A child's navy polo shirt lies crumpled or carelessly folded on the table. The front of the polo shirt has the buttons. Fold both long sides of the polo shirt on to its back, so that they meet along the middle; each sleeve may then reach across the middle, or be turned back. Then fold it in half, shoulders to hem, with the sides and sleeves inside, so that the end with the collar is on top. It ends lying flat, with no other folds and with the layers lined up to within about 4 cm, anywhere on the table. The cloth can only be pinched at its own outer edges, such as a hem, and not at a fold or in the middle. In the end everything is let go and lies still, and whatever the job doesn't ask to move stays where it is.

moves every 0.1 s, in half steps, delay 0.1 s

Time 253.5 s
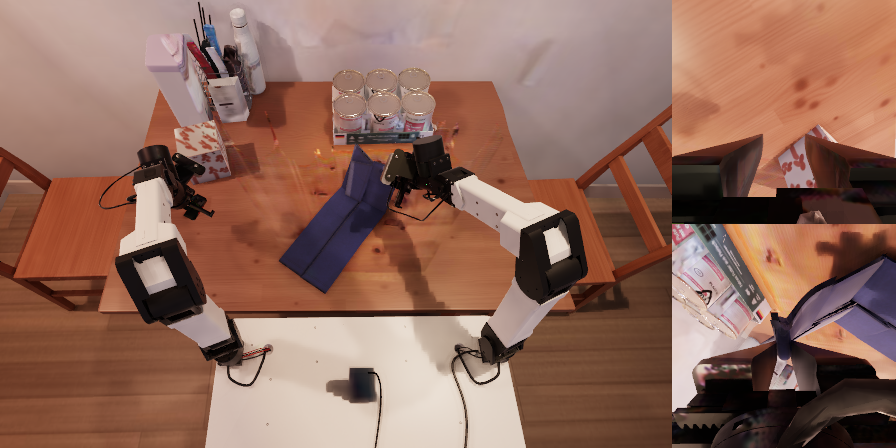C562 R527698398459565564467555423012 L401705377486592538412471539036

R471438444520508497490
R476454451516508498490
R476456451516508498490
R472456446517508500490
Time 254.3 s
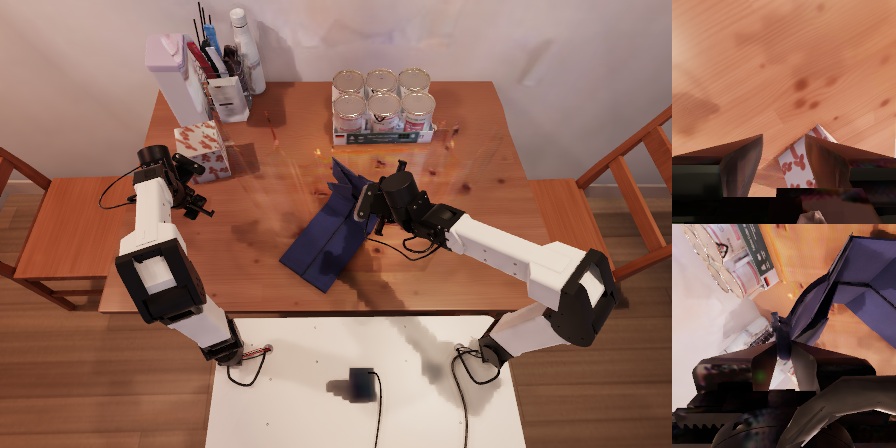C562 R515685375469555578470572437012 L401705377486592538412471539036

R476488445516510501490
R477498442517510500490
R474500445517510502490
R473506450517510502490
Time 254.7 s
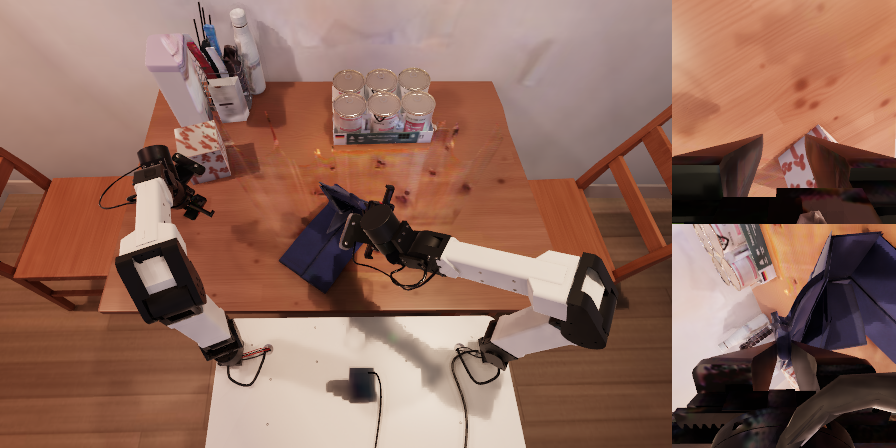C562 R510686362474550582473578444012 L401705377486592538412471539036

R471516452517510502490
R474518455515510504490
R472522459514510505490
R471528462514510505490
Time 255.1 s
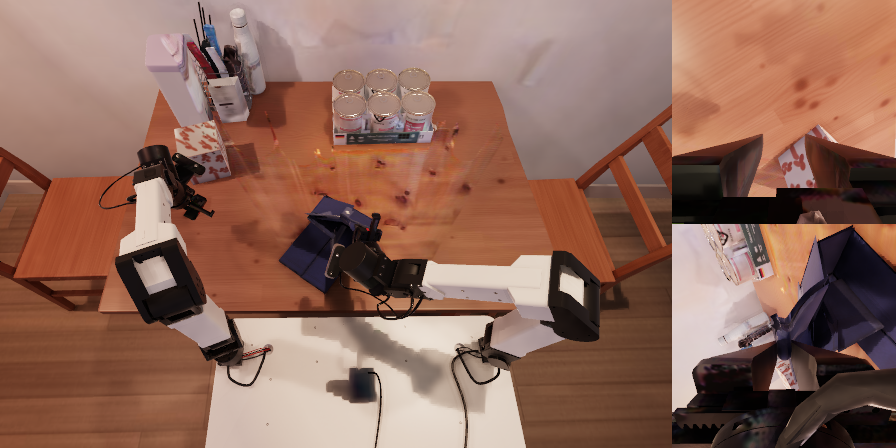C562 R505692352479544587475584451012 L401705377486592538412471539036

R471532464512508506490
R469534468512506506490
R464538472512506506490
R464536475509506506490
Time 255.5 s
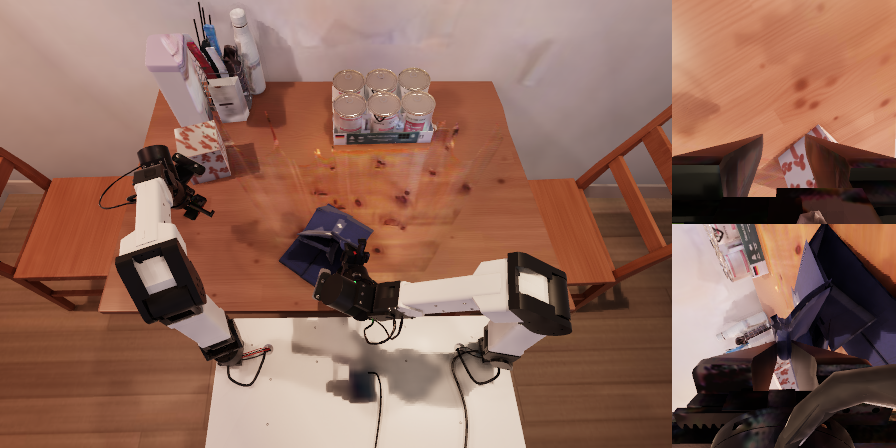C562 R499702345482539590478588457012 L401705377486592538412471539036

R459534478510504507490
R456536481510504507490
R458540481509502506490
R456538485509502506490
